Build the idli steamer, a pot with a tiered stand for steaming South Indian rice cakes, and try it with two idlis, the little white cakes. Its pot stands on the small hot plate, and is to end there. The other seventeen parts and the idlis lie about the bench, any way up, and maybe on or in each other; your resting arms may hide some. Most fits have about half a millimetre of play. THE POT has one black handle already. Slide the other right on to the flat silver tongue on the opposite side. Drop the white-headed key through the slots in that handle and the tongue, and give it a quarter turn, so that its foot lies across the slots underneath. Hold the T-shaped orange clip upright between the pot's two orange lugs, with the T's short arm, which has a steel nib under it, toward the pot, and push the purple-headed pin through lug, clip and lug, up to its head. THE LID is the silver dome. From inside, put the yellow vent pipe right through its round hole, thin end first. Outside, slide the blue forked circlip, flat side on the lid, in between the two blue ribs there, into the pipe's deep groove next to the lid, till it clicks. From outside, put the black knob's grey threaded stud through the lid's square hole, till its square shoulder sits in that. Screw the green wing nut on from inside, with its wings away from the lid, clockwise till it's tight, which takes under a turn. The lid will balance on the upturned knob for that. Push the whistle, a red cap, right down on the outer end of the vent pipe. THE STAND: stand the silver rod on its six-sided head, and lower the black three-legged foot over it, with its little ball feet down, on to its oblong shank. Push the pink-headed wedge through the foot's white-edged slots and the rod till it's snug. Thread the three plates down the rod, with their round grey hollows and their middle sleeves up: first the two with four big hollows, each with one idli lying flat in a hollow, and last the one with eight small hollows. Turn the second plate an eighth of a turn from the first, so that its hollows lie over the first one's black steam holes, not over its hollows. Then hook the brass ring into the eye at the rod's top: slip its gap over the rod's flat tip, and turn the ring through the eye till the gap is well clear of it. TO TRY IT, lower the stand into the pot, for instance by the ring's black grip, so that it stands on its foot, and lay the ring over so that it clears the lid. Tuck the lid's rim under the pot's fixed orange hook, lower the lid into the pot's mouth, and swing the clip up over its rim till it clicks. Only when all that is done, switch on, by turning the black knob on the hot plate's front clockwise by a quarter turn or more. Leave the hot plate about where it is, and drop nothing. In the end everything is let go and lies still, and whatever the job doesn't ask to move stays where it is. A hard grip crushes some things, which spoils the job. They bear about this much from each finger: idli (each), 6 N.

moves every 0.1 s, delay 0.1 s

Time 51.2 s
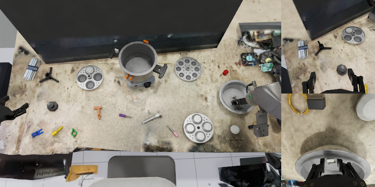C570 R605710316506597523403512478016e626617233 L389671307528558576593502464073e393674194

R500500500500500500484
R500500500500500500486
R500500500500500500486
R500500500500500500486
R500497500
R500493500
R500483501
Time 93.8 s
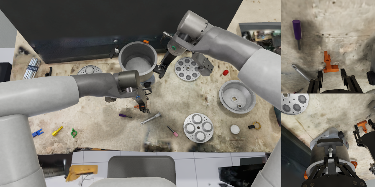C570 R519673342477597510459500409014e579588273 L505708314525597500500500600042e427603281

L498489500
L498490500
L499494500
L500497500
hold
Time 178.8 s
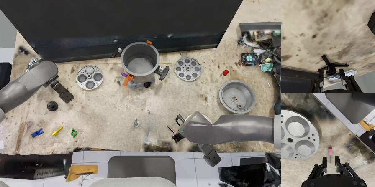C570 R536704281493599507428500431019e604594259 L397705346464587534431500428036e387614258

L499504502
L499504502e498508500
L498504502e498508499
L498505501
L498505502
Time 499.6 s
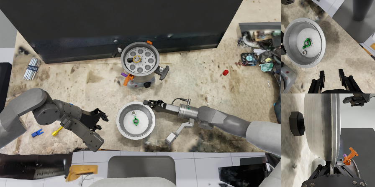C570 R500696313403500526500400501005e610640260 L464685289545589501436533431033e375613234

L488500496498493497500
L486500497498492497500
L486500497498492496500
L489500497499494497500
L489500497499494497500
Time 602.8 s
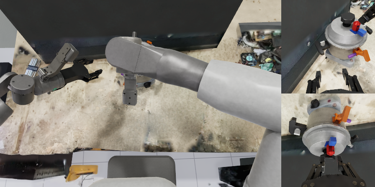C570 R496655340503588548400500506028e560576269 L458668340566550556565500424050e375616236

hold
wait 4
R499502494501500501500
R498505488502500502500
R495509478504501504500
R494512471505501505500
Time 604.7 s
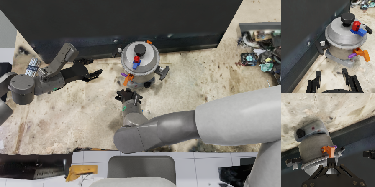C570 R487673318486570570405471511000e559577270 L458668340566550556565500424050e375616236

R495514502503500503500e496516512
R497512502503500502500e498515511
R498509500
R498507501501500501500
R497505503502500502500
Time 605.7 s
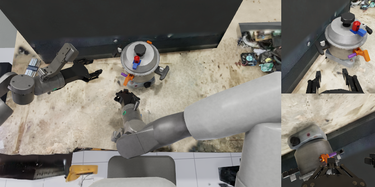C570 R484680320483564575407464509000e557586276 L458668340566550556565500424050e375616236

R499499503
R499499502
R499499502
R499500502
hold
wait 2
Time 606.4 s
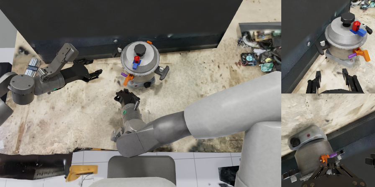C570 R484679320483563575407464510000e557587277 L458668340566550556565500424050e375616236

hold
R499501502
R498502504
R497505508499501500500
R497508510
R498507509499501501500e505514507
R499506507498500501500e509514507
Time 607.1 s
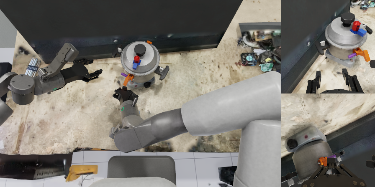C570 R482681324483564575408463510000e557589278 L458668340566550556565500424050e375616236

R500503504495501503500
R501499502494501504500
R501497501493500504500
R501497501493500504500
R500496502494501504500
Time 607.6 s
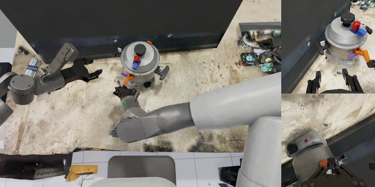C570 R482682325479570568410460514000e564593280 L458668340566550556565500424050e375616236

R500496502493501504500
R501496501493500504500
R502496502494500504500
R501496502493501504500
R501496502493501504500
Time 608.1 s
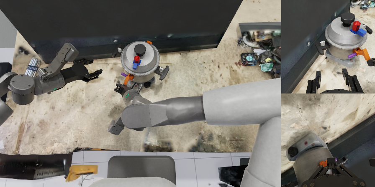C570 R482681325475577559412456520000e571595279 L458668340566550556565500424050e375616236

R501496502494501504500
R501497502493500504500
R501496502493500504500
R502495503493501504500
R501496502493501504500
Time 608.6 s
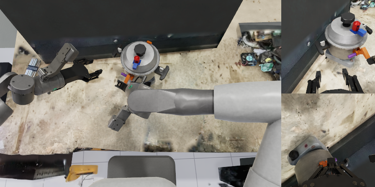C570 R482679325469582549415453525000e577597279 L458668340566550556565500424050e375616236

R502497502494501504500
R502497502493501504500
R502497502493500504500
R502496503494500504500
R502497502494501504500
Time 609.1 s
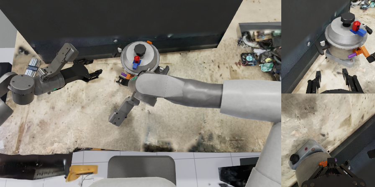C570 R482678325463585539419451531000e580599278 L458668340566550556565500424050e375616236

R502498502495501502500
R502499502497500501500
R501499501
hold
hold
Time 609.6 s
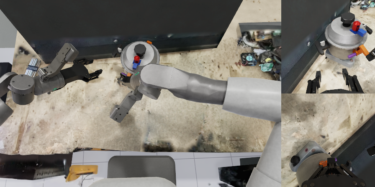C570 R483677326462585535420450533000e582601278 L458668340566550556565500424050e375616236

hold
R501499501499501501500
R501499500498500501500
R501498501496500502500
R501498501495500503500
R501498503494501503500
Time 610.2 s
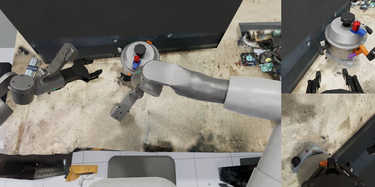C570 R483676326459586531421450536000e583601278 L458668340566550556565500424050e375616236

R501498502494501503500
R501497502494500503500
R501498502493500504500
R501498503494501504500
R502498503494501503500
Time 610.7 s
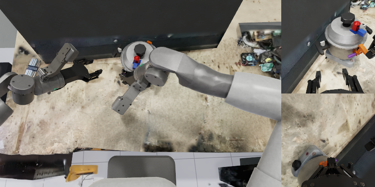C570 R483675326454586521424450542000e584604278 L458668340566550556565500424050e375616236

R502498503494500503500
R502498504494500504500
R502498504494501503500
R502498503494501503500
R501498502496500503500
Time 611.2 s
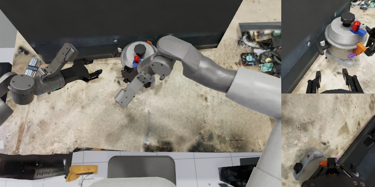C570 R484674327450586512427450547000e585606278 L458668340566550556565500424050e375616236

R501499501497500502500
hold
hold
hold
hold
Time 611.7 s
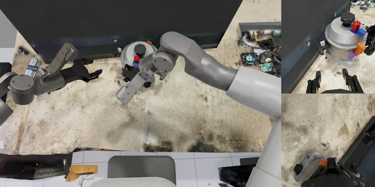C570 R484674328448585510428450548000e585607278 L458668340566550556565500424050e375616236

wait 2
R499500499
R499499497
R498496491
R497492485
R497492485
R498493488
R499496492
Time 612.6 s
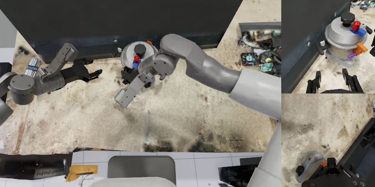C570 R483671324448585511429450549000e586606278 L458668340566550556565500424050e375616236

R499498495
R499500497
R499500497
R499500497
R499500498
hold
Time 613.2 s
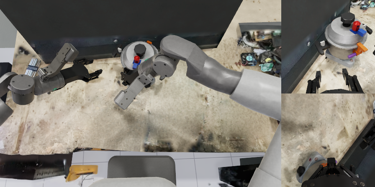C570 R483671323448585510428450549000e588606277 L458668340566550556565500424050e375616236

hold
R500502497500500502500
R501503496500501505500
R504506493498504511500
R506509490497506515500
R508512488496507517536
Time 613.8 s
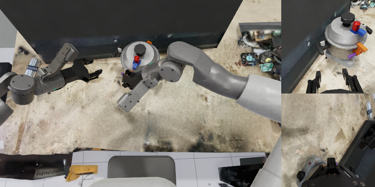C570 R484672320437577512438441552000e595610274 L458668340566550556565500424050e375616236

R507512487496507518536
R507513488496508517528
R508514489496509516509
R508514490496511516500
R508514490496511516500
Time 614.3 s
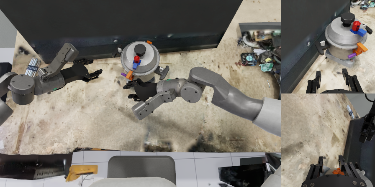C570 R486676316418554521469429563036e608622264 L458668340566550556565500424050e375616236

R508515491496512514500
R508515493496513514500
R507514493495513513500
R508515494495513513500
R507514495495515512500
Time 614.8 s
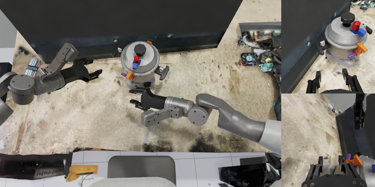C570 R490681314414533539504429570036e615631255 L458668340566550556565500424050e375616236

R508516495495515511500
R507514496495515510500
R507515498495516509500
R506514498495517509500
R505514498494517508500
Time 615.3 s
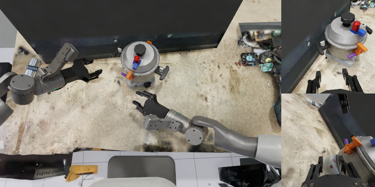C570 R494686315424521562539437568036e615640252 L458668340566550556565500424050e375616236

R504514499494517507500
R504512501495517506500
R503512501495517505500
R504511502495517504500
R503511504495518503500
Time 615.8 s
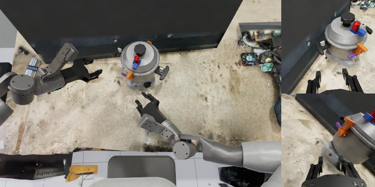C570 R498692317447521582565447555036e609651254 L458668340566550556565500424050e375616236

R503511505495518502500
R503511507495518501500
R506513510495519500500
R506512511495519499500
R506512511494518497500
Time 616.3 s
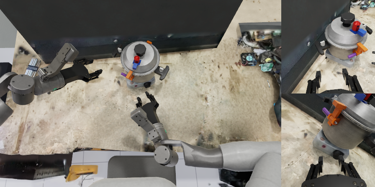C570 R502697321477528593581452534036e596667255 L458668340566550556565500424050e375616236

R505511512494518496500e464550472
R505510512495516496500e460559453
R508515506494513498500
R506513505495510498500
R505508507497509497500
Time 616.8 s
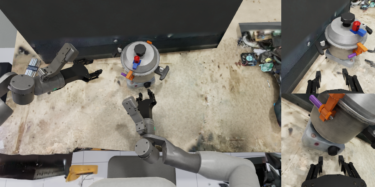C570 R504700327502536593584448518036e580685244 L458668340566550556565500424050e375616236

R504509505497508498500
R504509504497507498500
R504507504497506497500
R504507504497506497500
R504507504498506497500
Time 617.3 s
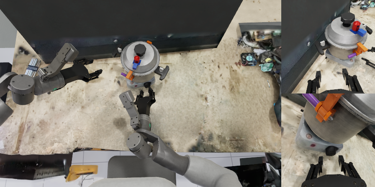C570 R505702329513539591583445511036e569691237 L458668340566550556565500424050e375616236

R502506503498504498500
R501504501e490504490
R502503500e495503492
R501505498
R500503499
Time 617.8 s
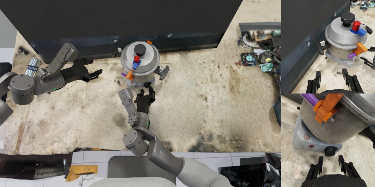C570 R506702330517540590582444509036e564693234 L458668340566550556565500424050e375616236

R500502500
R500502500
hold
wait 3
R501501501500500501500
R502502503500500502500
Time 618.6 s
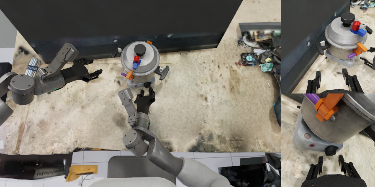C570 R505703330517541590583445509036e564693234 L458668340566550556565500424050e375616236

R503504505500500503500
R504504507500500503500e498503491
R504504507e495504489
R502506504498500502500
R501504504
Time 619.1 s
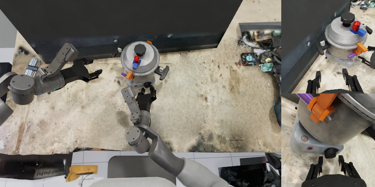C570 R507705333515542590585448510036e564694232 L458668340566550556565500424050e375616236

R502503505
R502502505
R502502504e496501496
R501501503e495502495
R501501502
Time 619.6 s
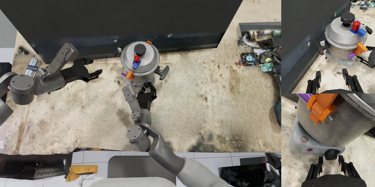C570 R507706334514542590585448510035e563694231 L458668340566550556565500424050e375616236

R501501502
R501501502
R501501502
R501501502
R501501502
R501501502
R501501502
R501501502
R501501502
R501501502
R501501502
R501501502
R501501502
R501501502500501500494
R501501502500501500494
R502500502500500501488
R502500502500500501494
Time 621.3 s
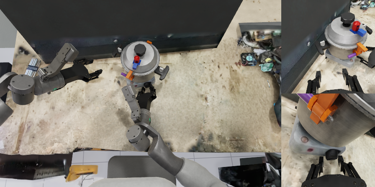C570 R507706334515542590585448510033e562694231 L458668340566550556565500424050e375616236

R502500502500500500488
R501501501500500500488
R501501500500500501494
R501501500500500501494
R500501500499500502494
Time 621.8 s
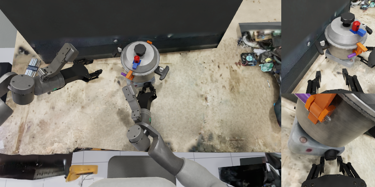C570 R507706334515541590585448510029e562694230 L458668340566550556565500424050e375616236

R500501500499500504504
R500501500499500508500
R500501500499500511500
R500501500498500512500
R500501500498499513500
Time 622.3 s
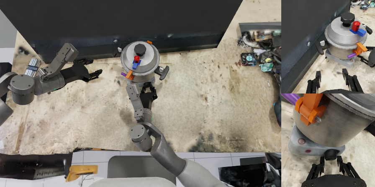C570 R507706334510544589591460510029e564694228 L458668340566550556565500424050e375616236

R500500500498499513500
R500500500498500513500
R500500500498500513500
R500500500499500513500
R500500500499500512500
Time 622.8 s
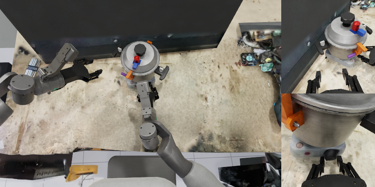C570 R507706334499548588598482511029e566694225 L458668340566550556565500424050e375616236

R500500500498500512500
R500500500498500513500
R500500500499499513500
R500500500499499512500
R500500500498500512500
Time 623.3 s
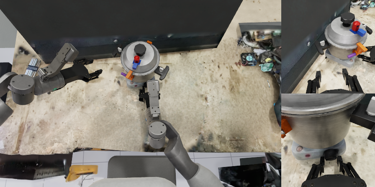C570 R506706334488548587599505511029e569695221 L458668340566550556565500424050e375616236

R500500500498500512500
R500500500499500513500
R500500500499500513500
R500500500498500512500
R500500500498500512500
